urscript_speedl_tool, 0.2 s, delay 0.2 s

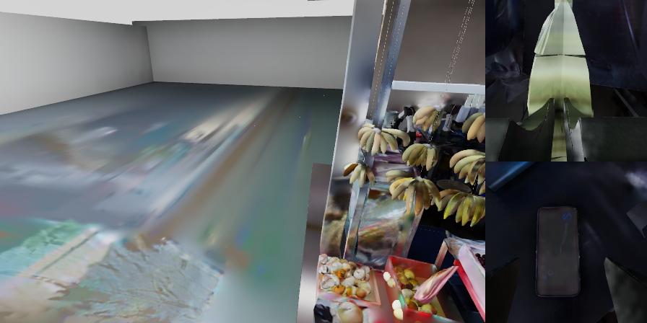R 2570 940 2999, 72 48 50, 56 4 -83, 86. L 1907 1050 3182, 9 89 45, 99 -1 -16, 9. Camera 1298, 0 41 91, 100 0 0

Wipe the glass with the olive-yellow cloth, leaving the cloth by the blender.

speedl(in_tool([0.000, 0.000, 0.000, 0.00, 0.00, 0.00]), a=5) # right
rq_move(0) # right
speedl(in_tool([-0.011, 0.021, 0.142, -0.04, 0.01, 0.04]), a=5) # left
rq_move(255) # left
